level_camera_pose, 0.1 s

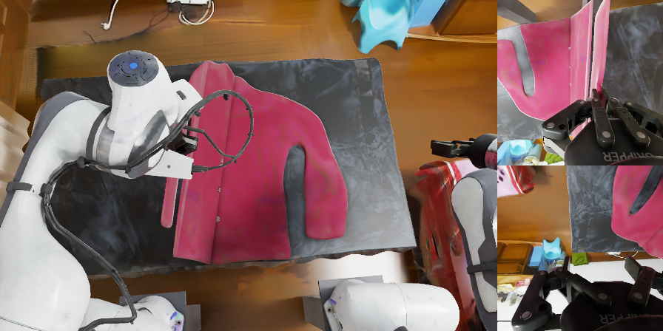R 474 815 323, -8 86 50, -100 -6 -7, 88. L -171 791 288, -2 100 -1, -99 -2 10, 9. Camera 1223, 0 95 31, 100 0 0
R618704331492586550400494493088 L457698322498600499401498510009

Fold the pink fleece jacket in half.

R628703332494587549400497494088 L483692320499600500400499508000
